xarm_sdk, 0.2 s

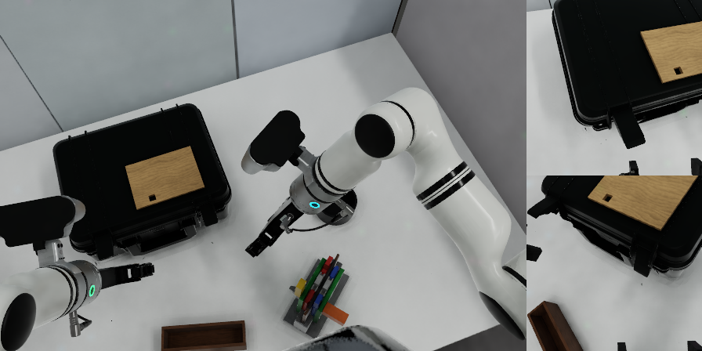R 354 -90 133, 12 38 -92, 59 -77 -24, 62. L 366 134 146, 33 -22 -92, -25 -96 14, 62. Camera 90 12 841, 45 -17 -88, -35 -94 0
right.set_servo_cartesian([354.5, -89.7, 132.9, -165.2, -18.5, 32.9])
right.set_gripper_position(850)
left.set_servo_cartesian([365.7, 133.6, 146.0, 171.1, -21.6, -11.4])
left.set_gripper_position(850)

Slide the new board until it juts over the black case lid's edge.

left.set_servo_cartesian([397.0, 133.6, 190.3, 174.8, -26.1, -9.5])
